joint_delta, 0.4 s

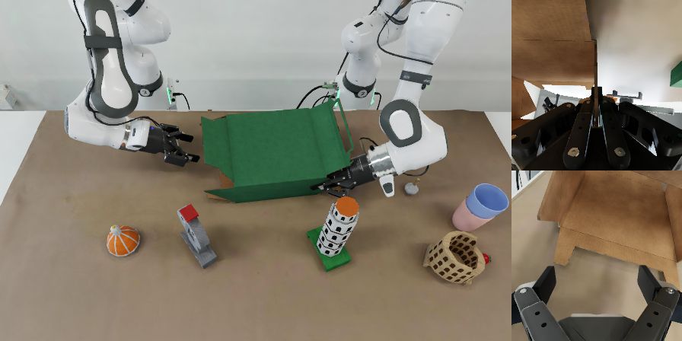R joints 4 1 -1 -142 63 111 -148, 399 -182 82, -19 82 -55, 95 29 11, 87. L joints 25 15 -38 -129 -65 128 -61, 522 163 67, 1 -83 -56, 98 12 -15, 4. Camera 1045 -31 878, -58 3 -81, 2 100 2

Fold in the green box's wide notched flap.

R513573511525480522428499 L481573528566581457392496
